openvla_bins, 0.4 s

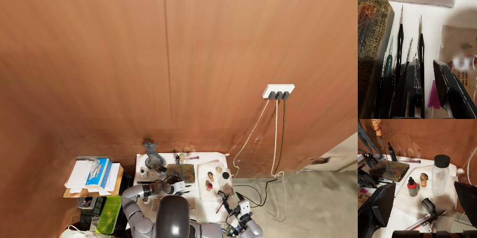R 275 415 831, -36 -52 77, 93 -24 28, 80. L 19 464 987, 64 43 64, 18 73 -66, 18. Camera 1087, 0 -65 -76

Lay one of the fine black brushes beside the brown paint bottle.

128 128 128 128 128 128 255 129 131 131 128 127 128 58
